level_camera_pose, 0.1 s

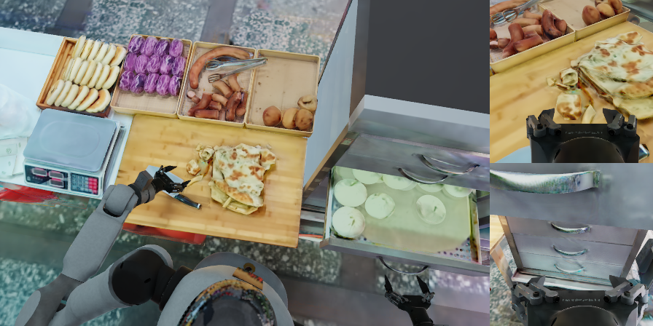R 517 1089 -6, 3 58 82, 100 -1 -3, 102. L -242 1148 365, 50 69 53, 72 1 -69, 80. Camera 1254, 0 94 34, 100 0 0
R629772249503558582600499497102 L440787341550569553572501431080

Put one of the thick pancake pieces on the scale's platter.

L437792343549572549571500429080
